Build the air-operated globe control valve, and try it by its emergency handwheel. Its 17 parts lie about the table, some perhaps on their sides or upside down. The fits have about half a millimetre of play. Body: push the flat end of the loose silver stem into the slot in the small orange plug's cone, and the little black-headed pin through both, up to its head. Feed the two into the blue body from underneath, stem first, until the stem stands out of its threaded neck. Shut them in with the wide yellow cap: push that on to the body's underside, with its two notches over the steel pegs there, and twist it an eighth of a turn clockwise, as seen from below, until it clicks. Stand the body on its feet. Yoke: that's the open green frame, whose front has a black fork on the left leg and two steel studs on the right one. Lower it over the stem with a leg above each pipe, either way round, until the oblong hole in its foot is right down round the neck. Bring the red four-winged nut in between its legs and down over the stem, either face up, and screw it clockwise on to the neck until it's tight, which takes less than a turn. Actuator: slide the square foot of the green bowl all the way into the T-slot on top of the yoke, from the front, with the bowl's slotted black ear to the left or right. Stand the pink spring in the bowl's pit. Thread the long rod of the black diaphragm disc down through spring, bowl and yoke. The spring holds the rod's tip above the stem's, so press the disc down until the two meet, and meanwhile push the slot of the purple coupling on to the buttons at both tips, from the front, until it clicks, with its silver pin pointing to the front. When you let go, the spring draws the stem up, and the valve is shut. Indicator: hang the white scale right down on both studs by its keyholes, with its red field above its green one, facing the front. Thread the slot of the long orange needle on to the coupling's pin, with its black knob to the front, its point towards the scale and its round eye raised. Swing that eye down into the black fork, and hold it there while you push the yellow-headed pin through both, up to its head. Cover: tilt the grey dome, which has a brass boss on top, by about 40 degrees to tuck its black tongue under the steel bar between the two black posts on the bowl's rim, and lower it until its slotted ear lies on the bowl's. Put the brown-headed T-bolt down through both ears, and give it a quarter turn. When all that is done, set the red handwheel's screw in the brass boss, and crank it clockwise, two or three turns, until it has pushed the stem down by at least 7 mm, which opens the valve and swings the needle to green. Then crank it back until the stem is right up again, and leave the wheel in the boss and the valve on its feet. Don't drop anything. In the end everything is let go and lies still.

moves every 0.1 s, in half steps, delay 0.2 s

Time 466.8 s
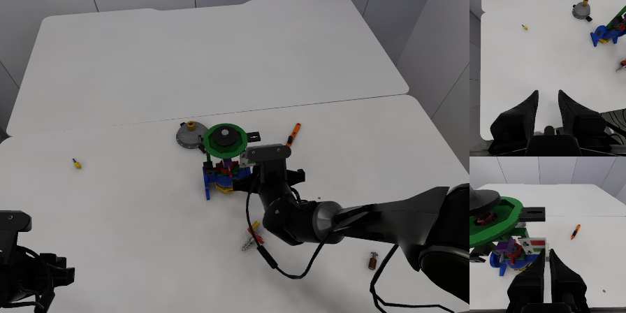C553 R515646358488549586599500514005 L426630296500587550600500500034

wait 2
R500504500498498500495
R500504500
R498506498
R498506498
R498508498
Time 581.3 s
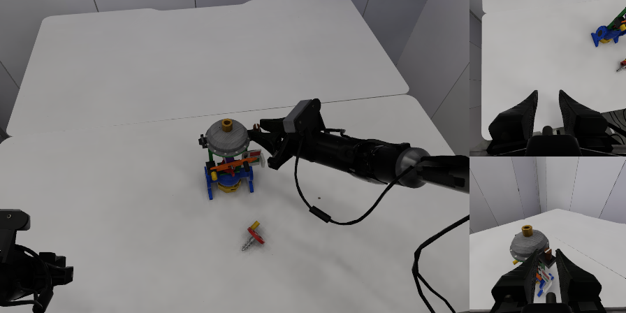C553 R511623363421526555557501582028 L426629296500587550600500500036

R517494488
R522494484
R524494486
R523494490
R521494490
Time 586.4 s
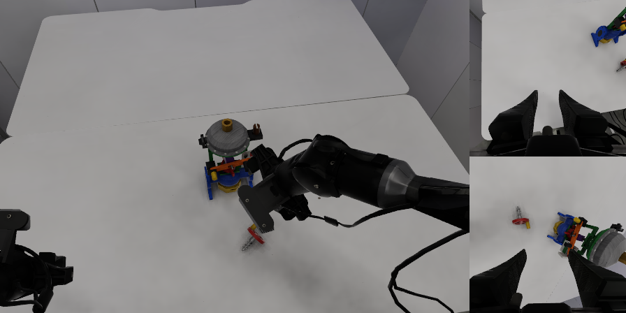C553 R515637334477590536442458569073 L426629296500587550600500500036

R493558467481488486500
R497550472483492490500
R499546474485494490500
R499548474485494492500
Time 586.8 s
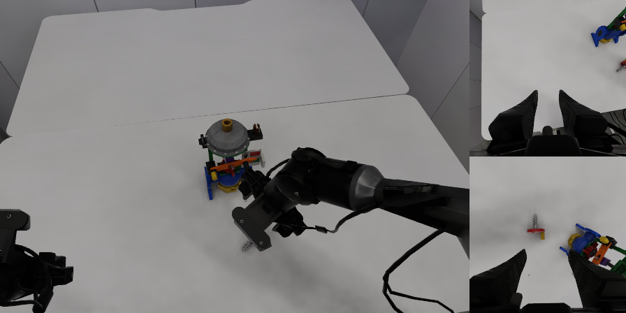C553 R514648328483596524433471568073 L426629296500587550600500500036

R501546476487496493500
R500540478489496493500
R498534480490496495500
R498530482490496495500
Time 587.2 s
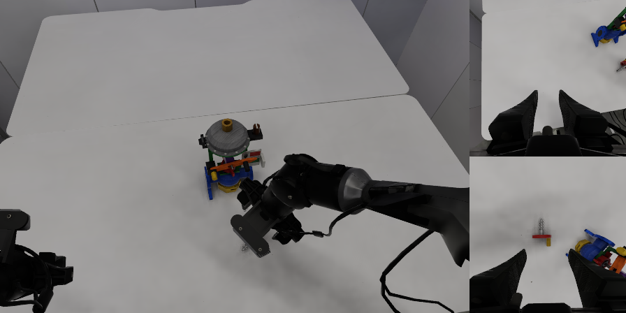C553 R514654326485597518431476568073 L426629296500587550600500500036

R498528482492496495500
R498528484492498495500
R498528484492498495500
R498522484492498497500
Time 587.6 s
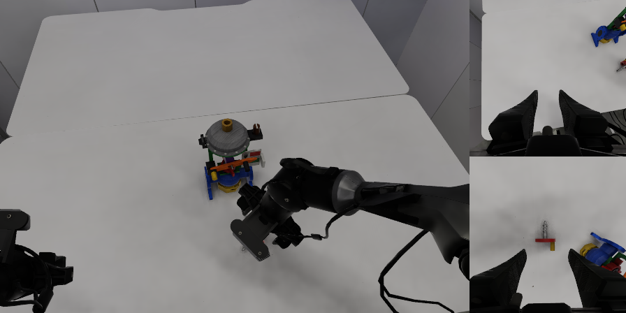C553 R514657325487598516430480568073 L426629296500587550600500500036

R497516486494498497500
R497512488494498497500
R497512488
R497512488
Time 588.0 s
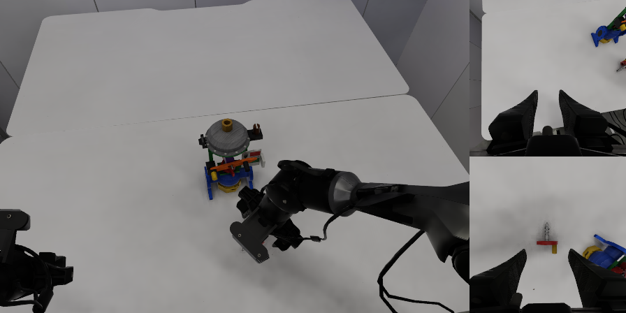C553 R514659324487598514429481568073 L426629296500587550600500500036

R497510490
R499508490
R499504494
R500502496
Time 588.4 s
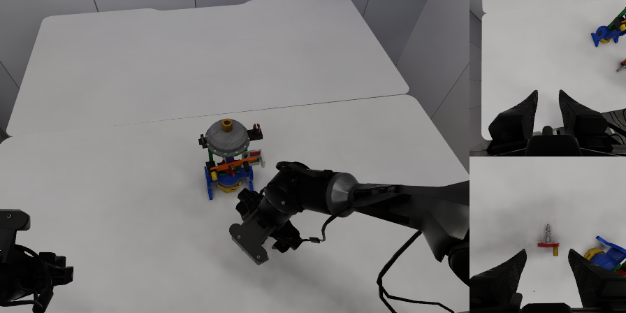C553 R514660324487598513429482568073 L426629296500587550600500500036

hold
hold
hold
R498508504495506493487
R493518505487510489487
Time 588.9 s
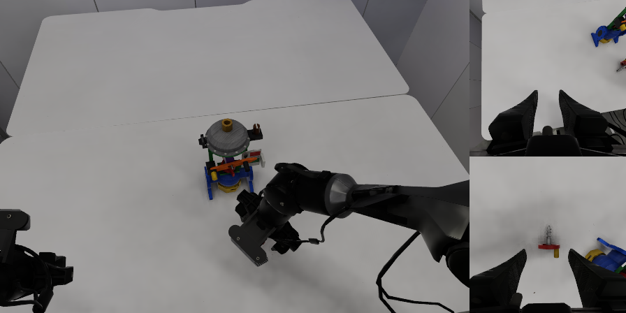C553 R514660323488598512429482568073 L426629296500587550600500500036

R496516504489510491493
R500516502493508493500
R502516502494508495500
R500518502496506496500
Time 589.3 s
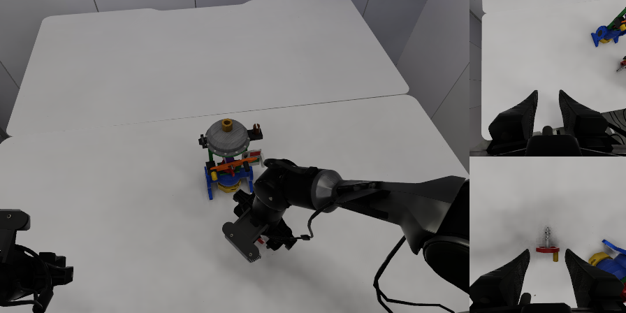C553 R513663324493599508430490571061 L426629296500587550600500500036

R500518502496506496500
R500516504496506496500
R500516504496506498500
R500512502
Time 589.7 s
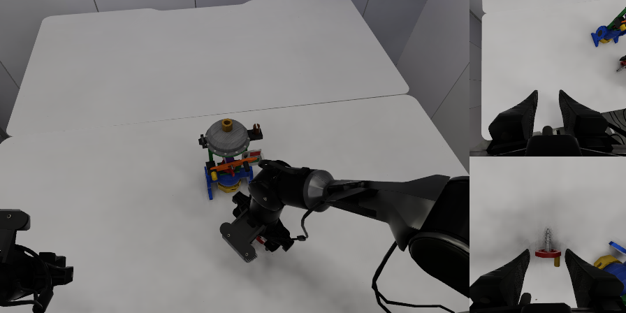C553 R512666324495600505432493573061 L426629296500587550600500500036

R502506502
R502502504
R502500504
hold
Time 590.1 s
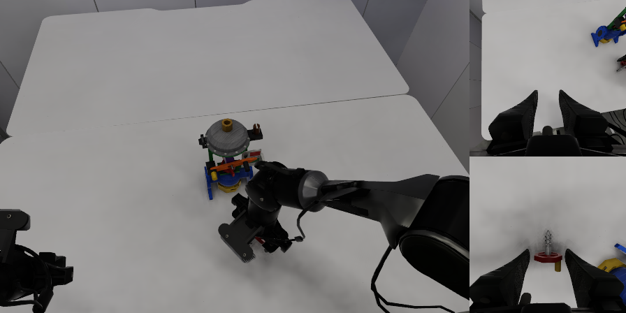C553 R512667324496600504432494573061 L426629296500587550600500500036

hold
R502500502500502500460
R500500502500502500460
R500500502500500500460
R500500502500500500460
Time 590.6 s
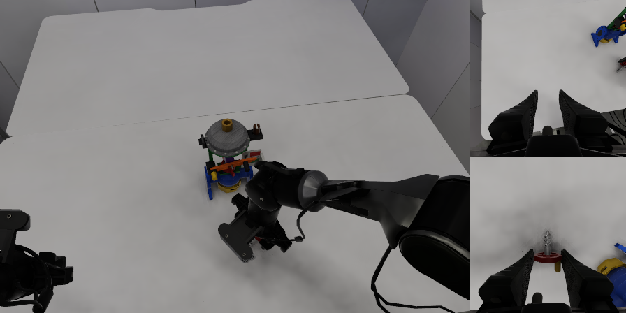C553 R512667324496600504433494574045 L426629296500587550600500500036

R502500500500500500460
R502500500500500500460
hold
hold
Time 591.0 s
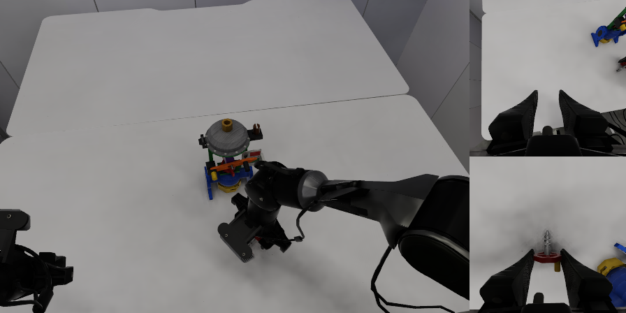C553 R512667324496600504433494574044 L426629296500587550600500500036

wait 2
R505456507506498499490
R508412515512498499490
R516380538526496499490
R522370561538494500490
R527372571547494497490
R533372574549494497490
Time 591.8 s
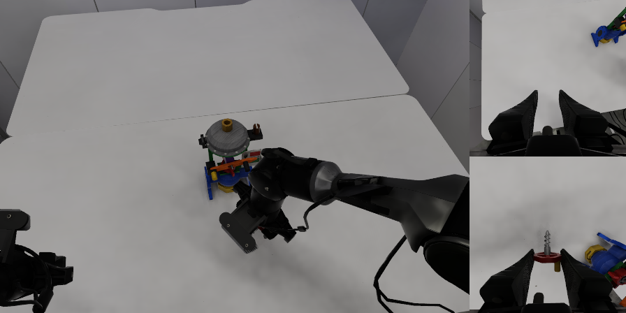C553 R513652328495599514432486572044 L426629296500587550600500500036

R531372570549492495490
R529372567549488495490
R520382562549484493490
R512390558547478491490
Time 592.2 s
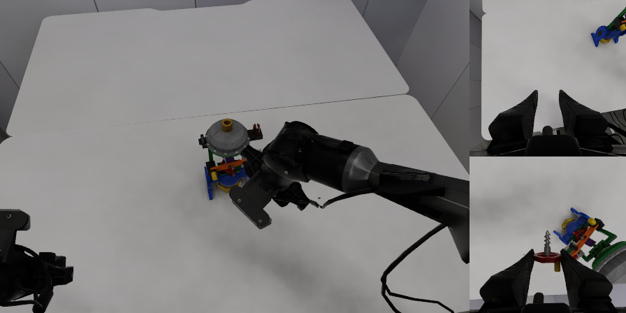C553 R517635338495593536429472564044 L426629296500587550600500500036

R501404552544474486490
R489412549544470486490
R477420546544468484490
R469426543542466484490
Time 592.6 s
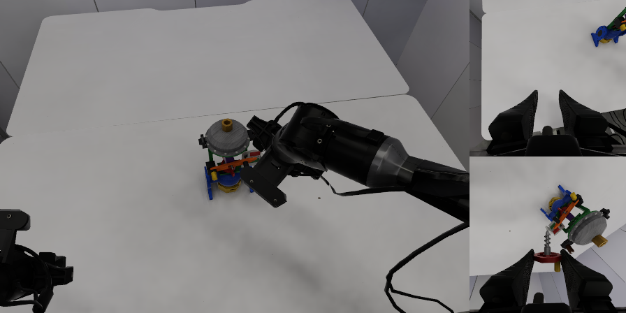C553 R520619348496582557420463547044 L426629296500587550600500500036

R462430540542464482490
R458434538540464480490
R452440533540464478490
R449444531539464476490
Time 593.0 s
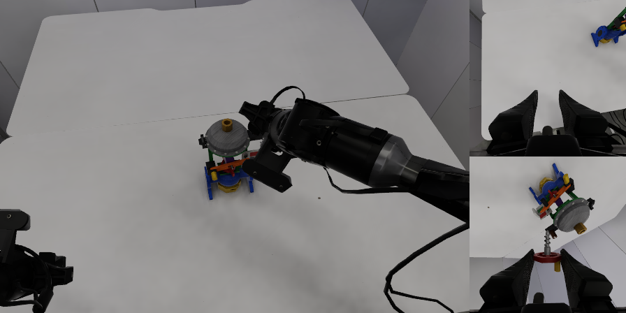C553 R516609355492569572410464525044 L426629296500587550600500500036

R445450526537464476490
R443452522537466474490
R442460518535466473490
R442466514533468473490
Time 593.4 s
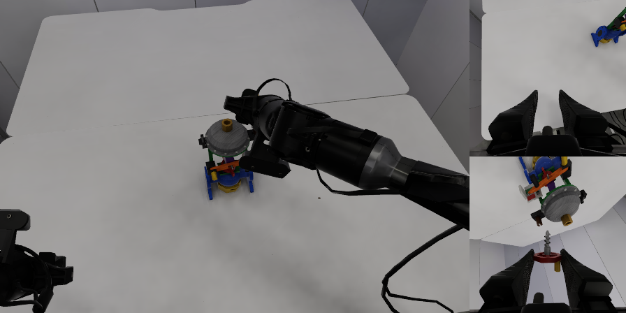C553 R511603359488559580404472506044 L426629296500587550600500500036

R453476507524476478490
R459488504520482482490
R464496500516486486490
R466500500513488487490
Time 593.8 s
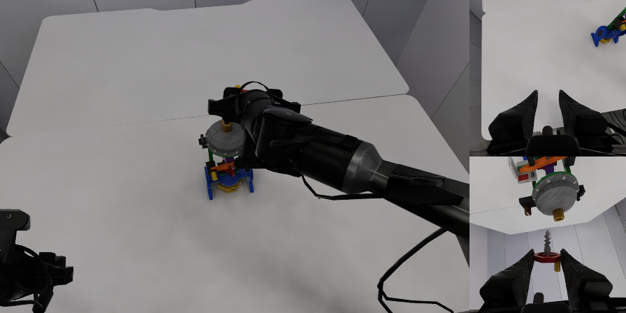C553 R504601362484549586401487489044 L426629296500587550600500500036

R470500501511490489490
R470498499511492489490
R472498499511492491490
R474498499511492491490
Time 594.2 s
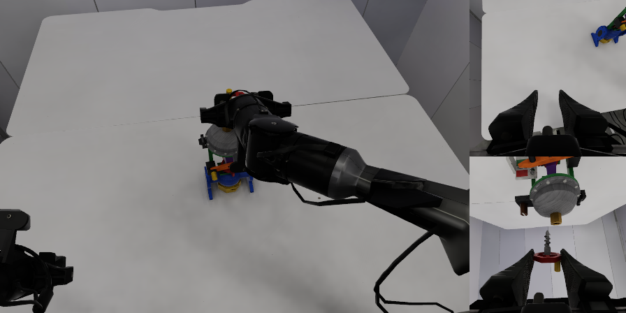C553 R501603362484546587401495485044 L426629296500587550600500500036

R480496500509494493490
R484492498509496495490
R486490497506496497490
R488488497506496499490
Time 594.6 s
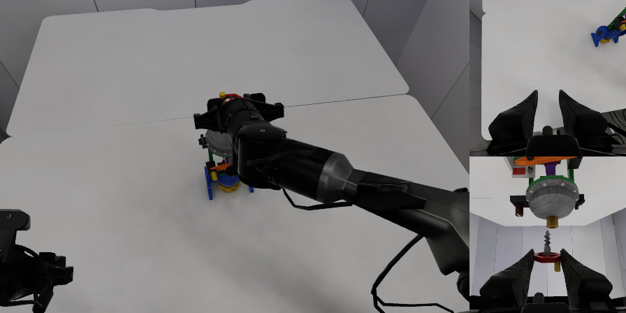C553 R499604362484545588402499482044 L426629296500587550600500500036

R490488497
R490488497
R492490497
R496494500
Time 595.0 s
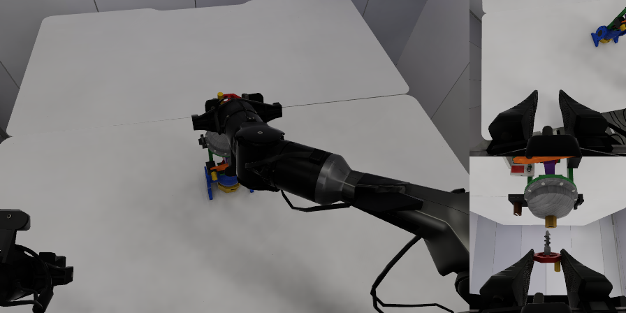C553 R498603362483543589402500481044 L426629296500587550600500500036

hold
hold
hold
hold
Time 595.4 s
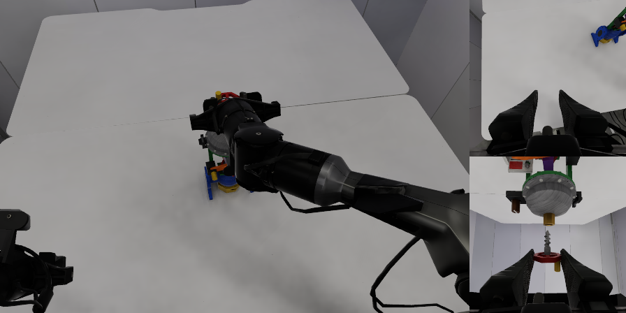C553 R497603362483542589402500481044 L426629296500587550600500500036

R498504502500496500490
R495508506500494500490
R498514504
R500520502
R504520502
R506514505
R506512505
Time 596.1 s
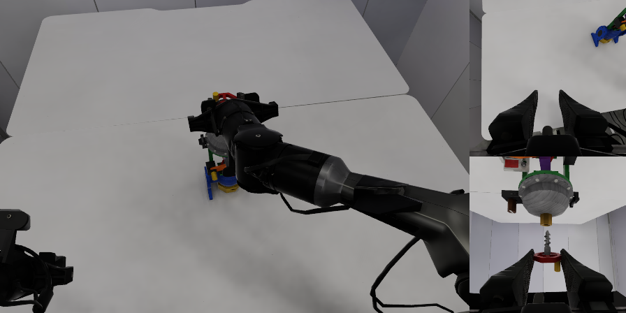C553 R496603362480541589402500478044 L426629296500587550600500500036

R506512503
R506512503
R506512505
R506508503
R504506502
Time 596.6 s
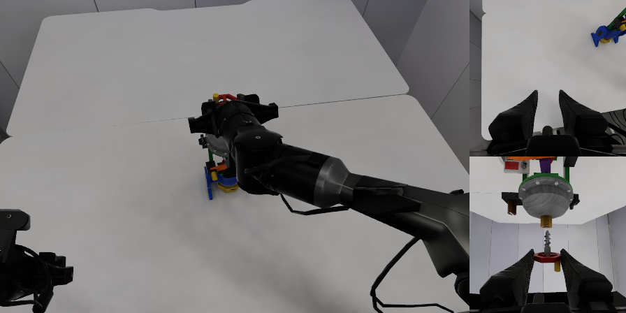C553 R496604362480542589402500478044 L426629296500587550600500500036

hold
hold
hold
hold
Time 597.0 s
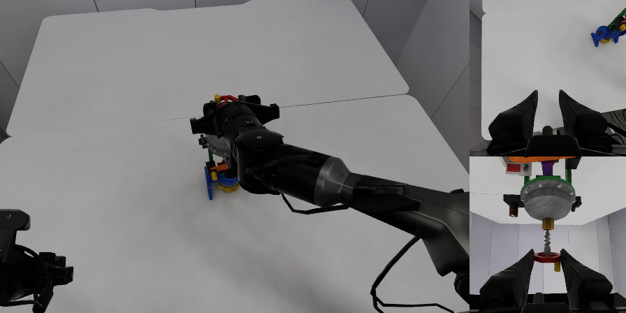C553 R496605362480542589402500478044 L426629296500587550600500500036

R498502500
R498502498
R498504498
R498506498
R498506498
R498506498
R496506498
R496508500
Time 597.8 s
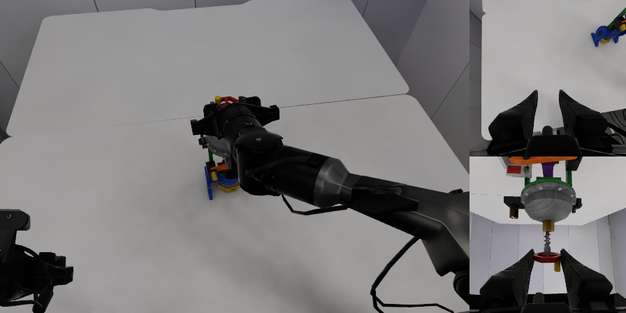C553 R497606362481542589402500478044 L426629296500587550600500500036

R496508498
R498508498
R498504498
hold
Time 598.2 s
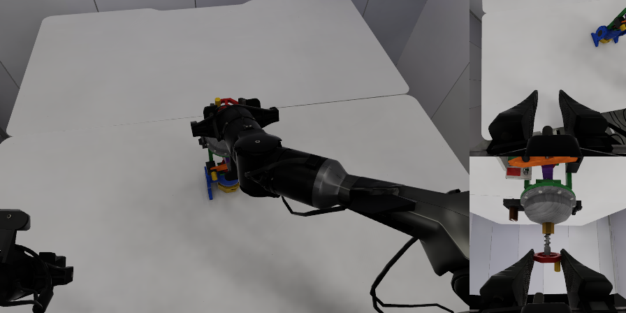C553 R497607362481542589402500478044 L426629296500587550600500500036

hold
hold
R498506500
R498510500
R498514500
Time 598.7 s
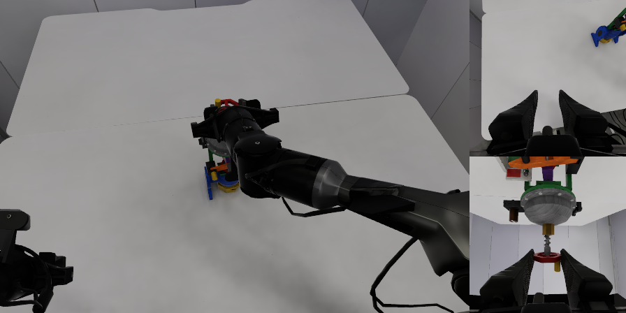C553 R497607362481542589402500478044 L426629296500587550600500500036

R498516500
R498514500
R500512498
R500508498
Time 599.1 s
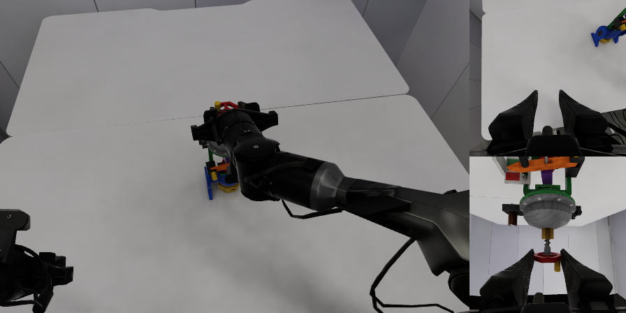C553 R496609363480542589402500478044 L426629296500587550600500500036

R500510498
R498514498
R500516498
R500514498
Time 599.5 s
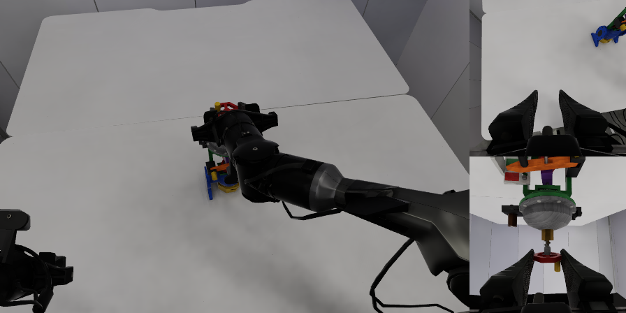C553 R496610363480541589402500478044 L426629296500587550600500500036

R500514498
R498514498
R498514498
R500514496
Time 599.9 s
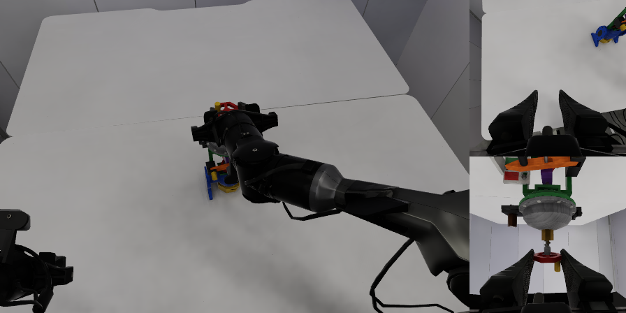C553 R496610363480541589402500478044 L426629296500587550600500500036

R500514498
R500514498
R500500500500500500490
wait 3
R500500500500500500518
R500502500500500500518
R500502500500500500514
R500490500
R500454496
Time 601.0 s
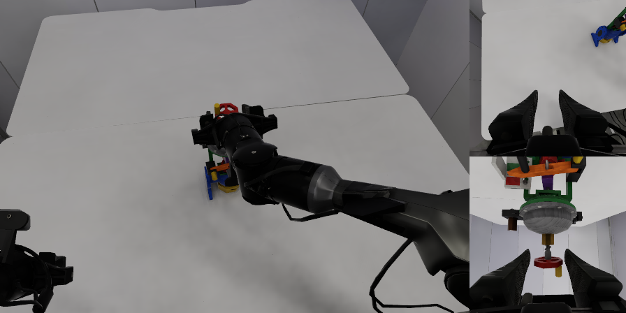C553 R496613363481542588402501478060 L426629296500587550600500500036

R501428490
R505420472
R511424457
R510448465
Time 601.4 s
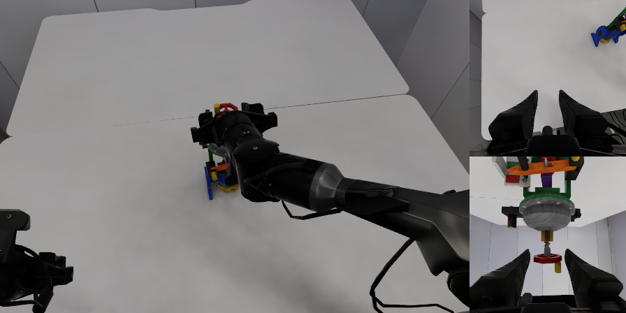C553 R496608362479542588403500477060 L426629296500587550600500500036

R510472481
R509488493
R508492497
R508490497
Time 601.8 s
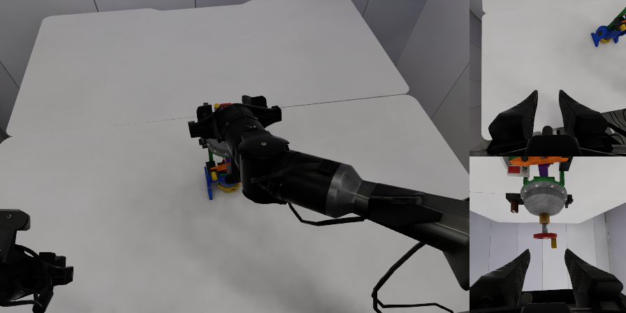C553 R496601357478541589403499477060 L426629296500587550600500500036

R508490497
R506490497
R504494498
hold
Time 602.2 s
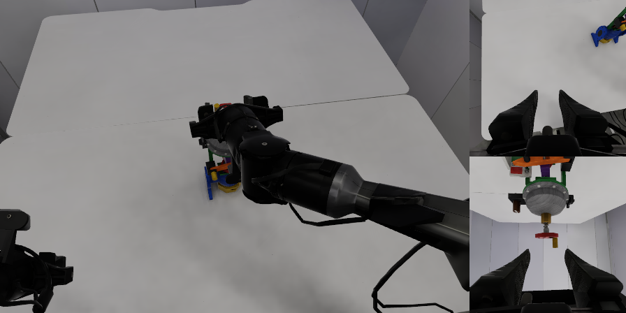C553 R497600357480541589403500478060 L426629296500587550600500500036

hold
hold
R504496502495506514469 L510498517497490488532
R510494505489514527469 L521496534497482474532
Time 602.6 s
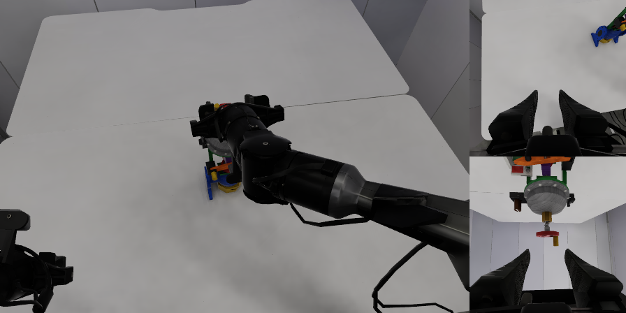C553 R497600357480541589402500478060 L426629296500587550600500500036

R511492507486520537483 L527490547496474465518
R513486511483522543500 L533492554492474461500
R514486516483524545500 L535494554490472459500
R514486516483524545500 L537496554488472459500
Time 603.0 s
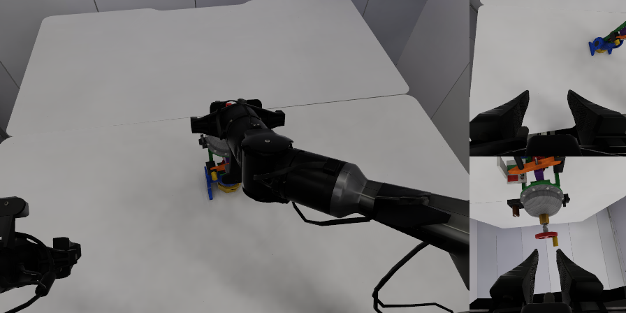C553 R498600357480544587402484486030 L429628302507587549598486512068

R515488514483526545500 L539500554486472458500
R513490513483526545500 L539500554486472460500
R513490513481526544500 L541502555486472460500
R511492513481526544500 L541502553484472462500
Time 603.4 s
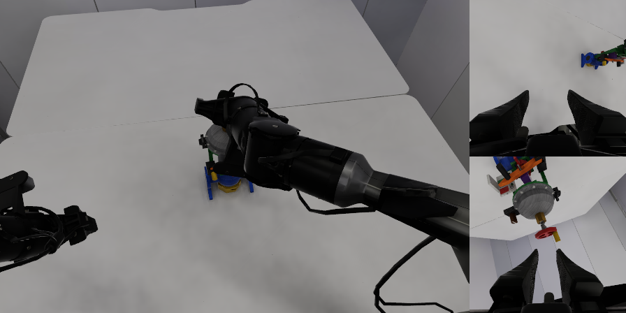C553 R500599358481548586406465499030 L433629310517588544591469527068

R509496511482526542500 L543504553482472462500
R509498511482526542500 L545506553482474462500
R507500511482526542500 L545510553480474462500
R507500513482526542500 L547512553480474464500
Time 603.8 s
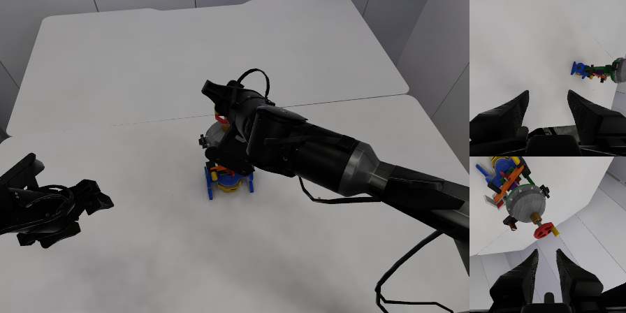C553 R501599358482553583417446516030 L439630319528587540577455544068

R503500512482526542500 L547512551478472463500
R503504510480526542500 L549514549475472465500
R501506510480526542500 L549516549475474465500
R501506510480526542500 L551518548475474465500
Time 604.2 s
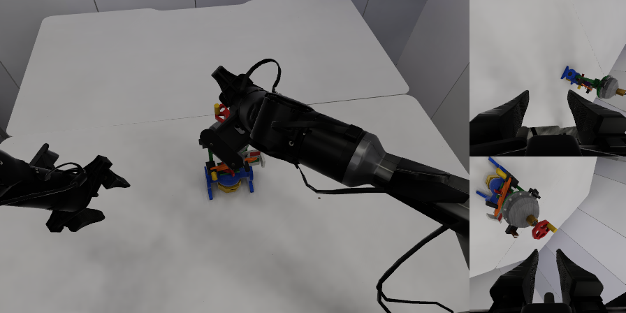C553 R502598359481558579437431535030 L446632329540585536557447563068

R499504510480526540500 L552520546473474465500
R499504510478526540500 L554520546473474467500
R497502510478526540500 L554522544471474467500
R497504510478526542500 L554524544471476467500
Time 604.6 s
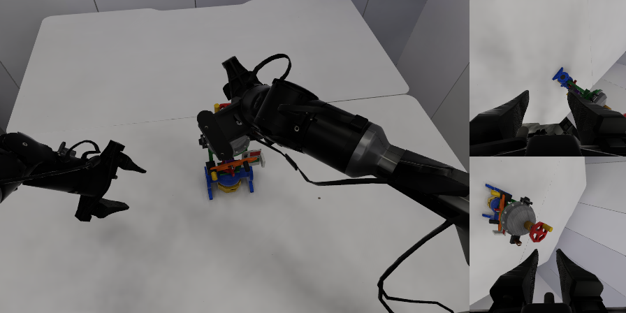C553 R502599359479562575458425551030 L453636337549581531536448577068

R495502510478526542500 L556526542471476469500
R495502510478528540500 L556526540469476469500
R495500508478528540500 L558528538469476469500
R493502507478526540500 L559530536467476470500
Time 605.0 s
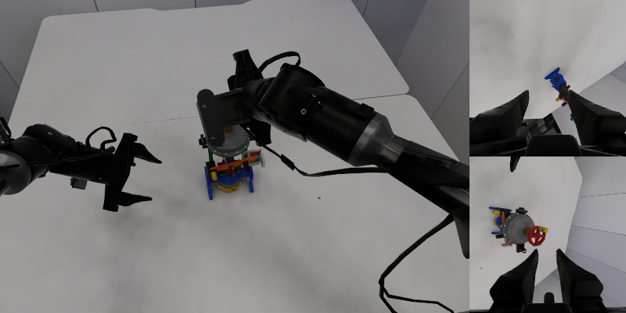C553 R502599359475567570482426564030 L460642344558577527516457589068

R493500507478526540500 L559532534467476470500
R491500509478526540500 L559532532467478470500
R491498507476528540500 L559534528465478470500
R489498507476526540500 L558534526465478472500
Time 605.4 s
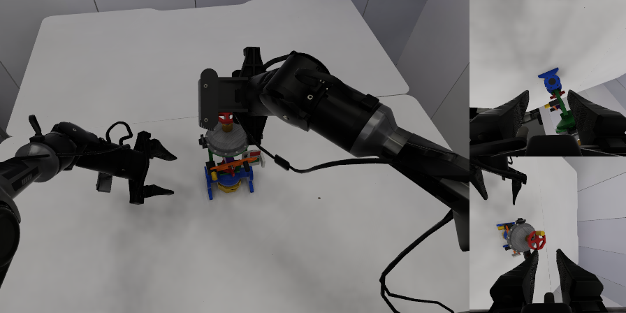C553 R501599358471570565506433574030 L468648351565572523497472596068

R493500507483520528500 L543520517476486479500
R493500509485518525500 L539518512478488482500
R493500509486516523500 L539516512480488484500
R493498509486516523500 L539518512480488484500
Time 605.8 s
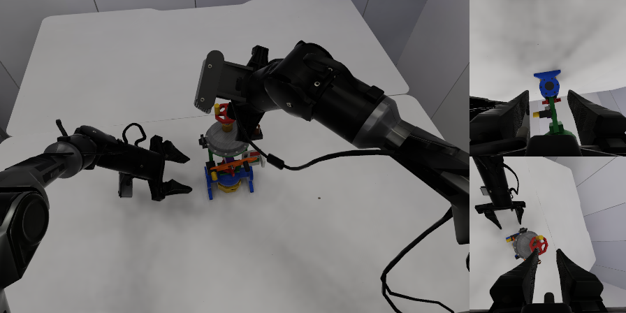C553 R500599358467572562523443579030 L474653354570568520485487598068

R495498510490514519500 L533514508483492486500
R493500509485516525500 L524506502489496491500
R489500509481520530500 L516498500495500493500
R485500508474524536500 L512494497496502496500
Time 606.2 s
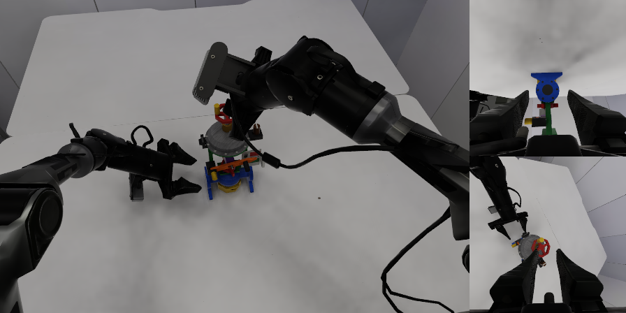C553 R499599357465573559534451581030 L478657356573565518478497598068

R483500508472526537500 L512494497
R485502508470526535500 L510496497
R485502508470526535500 L510496497
R483502506470526535500 L508498497
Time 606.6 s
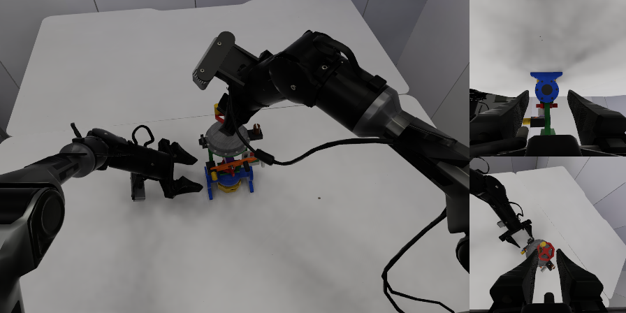C553 R496599357458574552552472581030 L479656357574565518477499597068

R483502506470526535500 L506498497
R489500509479518524500
R495500512489512513500
R499500512497506506500
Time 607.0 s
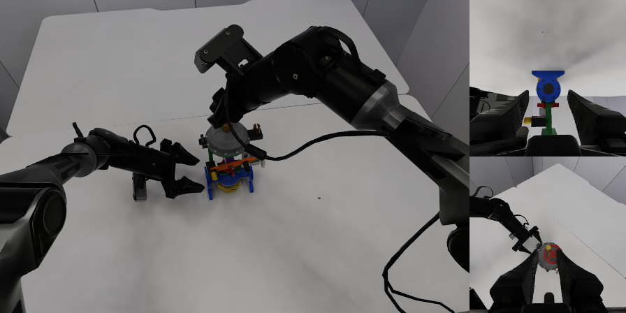C553 R494599356453575547564492577030 L480656356575564517478500598068

R499500512500504504500
R499500512
R501500512
R499498512
